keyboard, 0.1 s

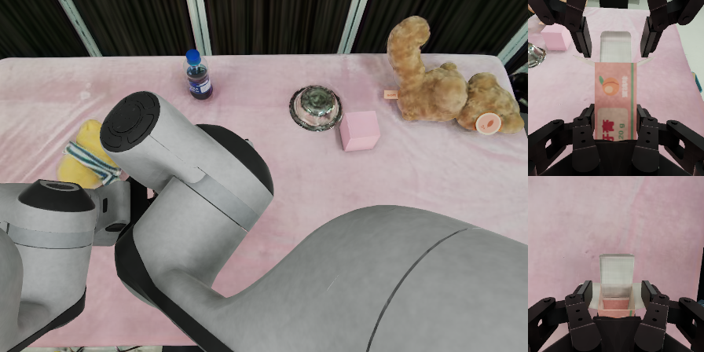R -46 640 200, 24 97 3, 14 0 -99, 56. L -106 694 193, 81 58 11, 13 0 -99, 42. Camera 832, 1 92 38, 100 -1 0

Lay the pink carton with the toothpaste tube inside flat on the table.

L> x1
